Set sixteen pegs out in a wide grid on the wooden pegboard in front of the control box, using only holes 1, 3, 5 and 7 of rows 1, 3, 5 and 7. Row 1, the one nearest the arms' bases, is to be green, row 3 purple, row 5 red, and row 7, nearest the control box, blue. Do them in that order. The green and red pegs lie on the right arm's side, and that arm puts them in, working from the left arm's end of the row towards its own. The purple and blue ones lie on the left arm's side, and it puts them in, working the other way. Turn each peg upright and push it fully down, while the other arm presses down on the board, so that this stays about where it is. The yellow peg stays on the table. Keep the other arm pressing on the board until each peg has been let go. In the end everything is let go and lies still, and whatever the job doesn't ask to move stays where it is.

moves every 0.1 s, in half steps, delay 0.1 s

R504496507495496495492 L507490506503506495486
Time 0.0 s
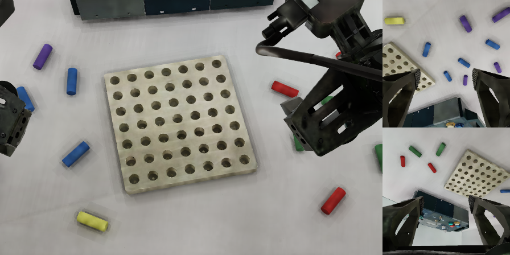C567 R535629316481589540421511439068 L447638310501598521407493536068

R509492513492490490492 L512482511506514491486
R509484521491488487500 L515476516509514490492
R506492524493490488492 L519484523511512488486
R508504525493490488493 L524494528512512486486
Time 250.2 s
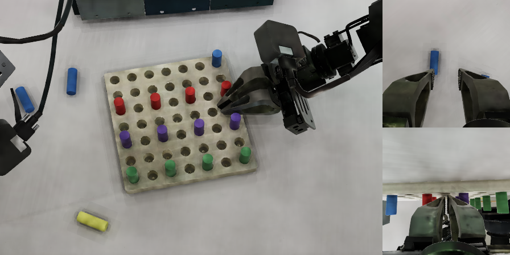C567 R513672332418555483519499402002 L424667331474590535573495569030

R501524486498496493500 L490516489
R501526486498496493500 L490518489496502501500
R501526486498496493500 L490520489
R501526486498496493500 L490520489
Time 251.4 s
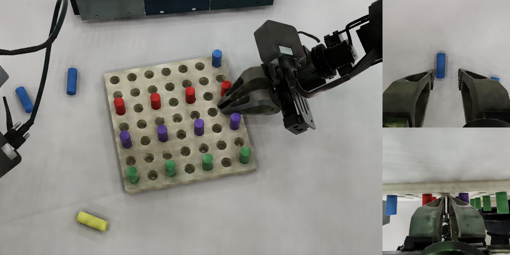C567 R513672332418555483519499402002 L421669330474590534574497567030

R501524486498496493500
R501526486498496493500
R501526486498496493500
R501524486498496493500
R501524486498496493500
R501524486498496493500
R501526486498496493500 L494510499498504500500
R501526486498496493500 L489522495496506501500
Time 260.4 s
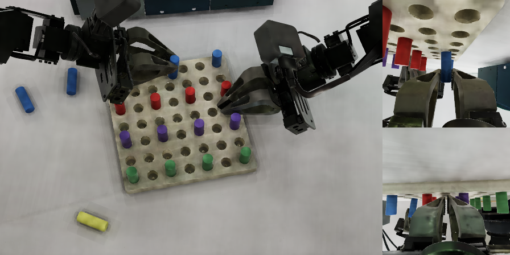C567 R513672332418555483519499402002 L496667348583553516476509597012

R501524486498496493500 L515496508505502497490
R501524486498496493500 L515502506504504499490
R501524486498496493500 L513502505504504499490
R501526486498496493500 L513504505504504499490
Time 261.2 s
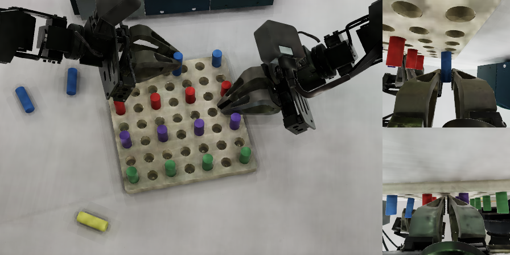C567 R513672332418555483519499402002 L497667350585550516476509597012

R501526486498496493500 L508508500
R501526486498496493500 L508508500
R501524486498496493500 L508508500
R501524486498496493500 L508508500
R501524486498496493500 L508508500
R501526486498496493500 L508508500
R501526486498496493500 L511504498
R501524486498496493500 L513500499
R501524486498496493500 L513500499
R501524486498496493500 L515502499
R501526486498496493500 L516502500
R501526486498496493500 L516502504
R501524486498496493500 L515502508
R501524486498496493500 L512502509
R501524486498496493500 L510502511
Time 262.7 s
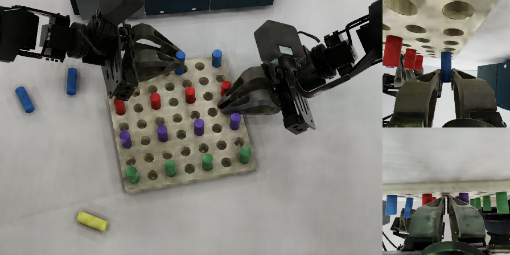C567 R513672332418555483519499402002 L498668350585550516476509597012

R501526486498496493500 L508502510
R501526486498496493500 L508500508
R501524486498496493500 L509502506
R501524486498496493500 L511502507
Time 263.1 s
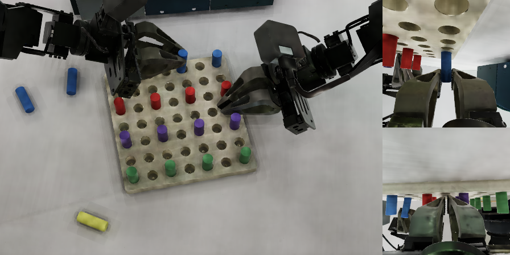C567 R513672332418555483519499402002 L499668351585550516477509597012

R501524486498496493500 L511502507
R501526486498496493500 L509502504
R503526486498496493500 L510496502
R501524486498496493500 L509496504506502499490
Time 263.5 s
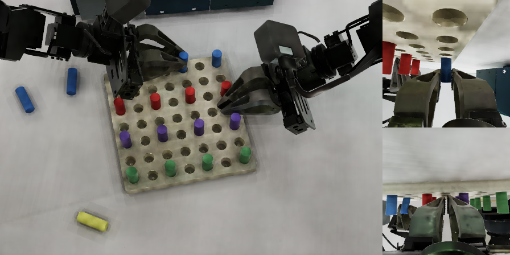C567 R513672332418555483519499402002 L499670351584552516476509597012

R503526486498496493500 L510496502506502499490
R503526486498496493500 L508498502
R503526486498496493500 L507500498
R503526486498496493500 L507502498
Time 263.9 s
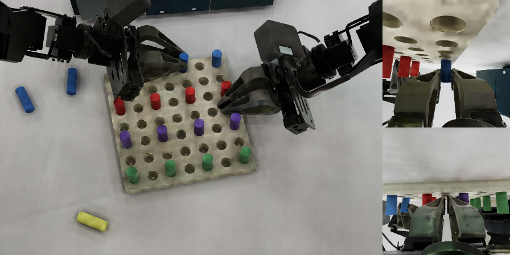C567 R513672332418555483519499402002 L499670351584552516476508597012

R503526486498496493500 L507502498
R503526486498496493500 L505502497
R503524488499496494500 L505502497
R503524488499496494500 L505502497
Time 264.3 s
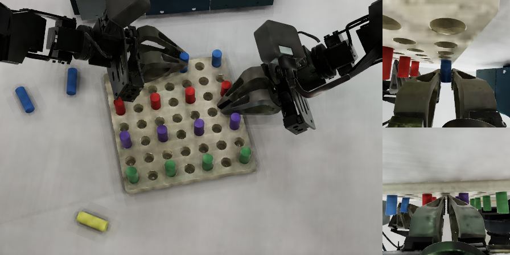C567 R513672332418555483519499402002 L500670352584551517476507597012

R503526486498496493500 L505502497
R503526486498496493500 L505502497
R503526486498496493500 L505502497
R503524488499496494500 L505502497
R503526486498496493500 L505502497
R503526486498496493500 L505502497502502500520
R503524488499496494500 L505502497502502500520
R503524488499496494500 L505500497502504500515
R501524486498496493500 L508490502
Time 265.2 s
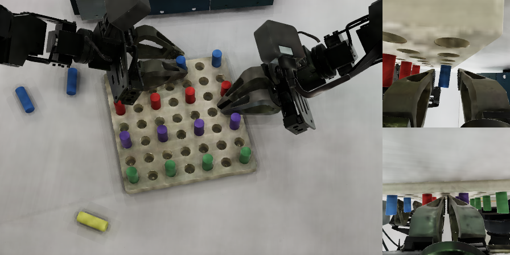C567 R513672332418555483519499402002 L499672351584552517476508597029

R503526486498496493500 L508490502
R503526486498496493500 L508490502
R503526486498496493500 L507490504
R503524488499496494500 L499466504505504503500
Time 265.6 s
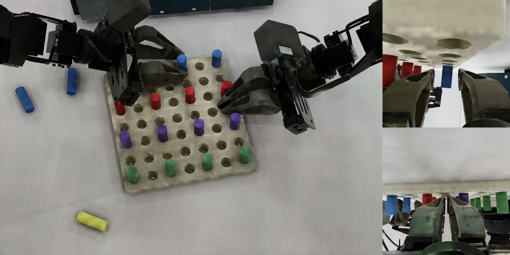C567 R513672332418555483519499402002 L499672350584552516477508597030

R503524488499496494500 L491440504506508508500
R503526486498496493500 L475442502512512519500
R503526486498496493500 L462458495514518528500
R503526486498496493500 L457478491513518530500
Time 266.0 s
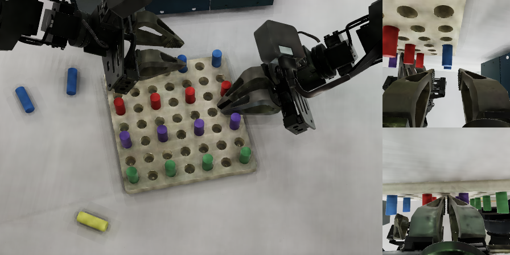C567 R513672332418555483519499402002 L498664350581557513484501599030

R503524488499496494500 L454486495512516528500
R503524488499496494500 L456492495511512523500
R503526486498496493500 L453494497511510523500
R503526486498496493500 L454496495511512523500
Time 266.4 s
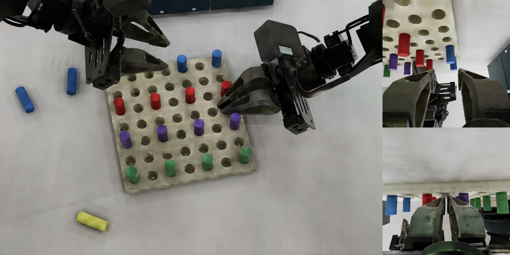C567 R513672332418555483519499402002 L492662348573568508496492600030

R503526486498496493500 L455494497511512523500
R503526486498496493500 L456496495511512523500
R503524488499496494500 L456498495511510523500
R503524488499496494500 L456500495511510523500
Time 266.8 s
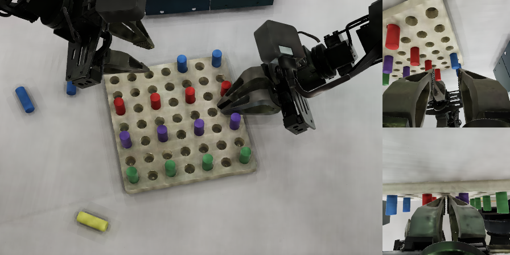C567 R513672332418555483519499402002 L486662346563577506508485599030

R503526486498496493500 L455500497511510523500
R503526486498496493500 L456500495511512523500
R503526486498496493500 L456500493511512523500
R503524488499496494500 L456500495511512523500
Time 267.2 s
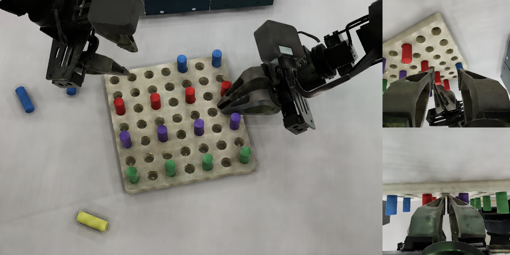C567 R513672332418555483519499402002 L480662345553585506520481596030

R503524488499496494500 L458500496511510523500
R503526486498496493500 L460502494511510523500
R503526486498496493500 L461502492513512524500
R503526486498496493500 L463504493513514524500
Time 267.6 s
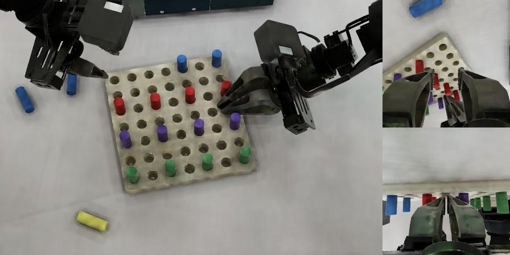C567 R513672332418555483519499402002 L473662344541591508531478593030

R503526486498496493500 L465504491511514523500
R503524488499496494500 L465504491511514523500
R503524488499496494500 L465504491511514523500
R503526486498496493500 L467504492511512521500
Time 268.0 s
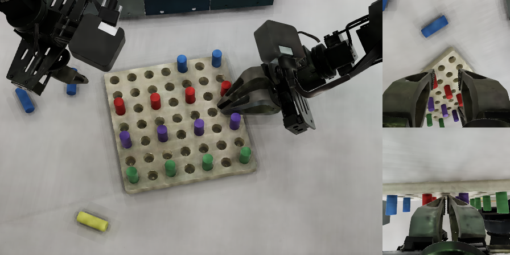C567 R513672332418555483519499402002 L466663342529595510543477587030

R503526486498496493500 L467506492513514522500
R503526486498496493500 L463506491513514524500
R503524488499496494500 L465506493511514523500
R503524488499496494500 L467508492511514521500
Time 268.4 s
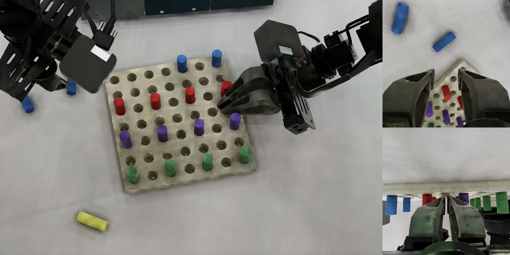C567 R513672332418555483519499402002 L460663341517597515555478581030

R503526486498496493500 L471508493512512519500
R503526486498496493500 L473508493510510517500
R503524488498496493500 L477506494508510516500
R503524488499496494500 L479506495507508514500
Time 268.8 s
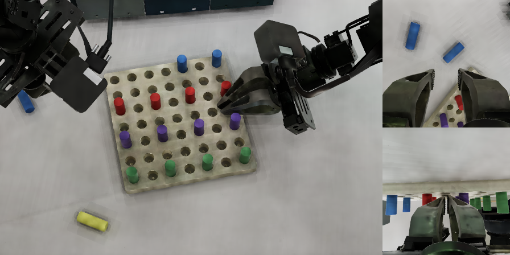C567 R513672332418555483519499402002 L455664340507598520563481575030

R503524488499496494500 L481508495507508514500
R503526486498496493500 L483508496507508512500
R503526486498496493500 L484508496506508510500
R503526486498496493500 L487506495506506510500
